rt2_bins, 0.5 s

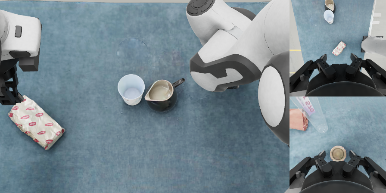R 446 -277 38, -11 -44 -89, -97 25 -1, 85. L 326 247 296, -2 -1 -100, -100 -2 2, 85. Camera 38 -10 1006, 33 0 -94, -1 -100 0

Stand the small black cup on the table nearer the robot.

0 128 128 128 128 128 128 0 128 128 128 128 128 128 0
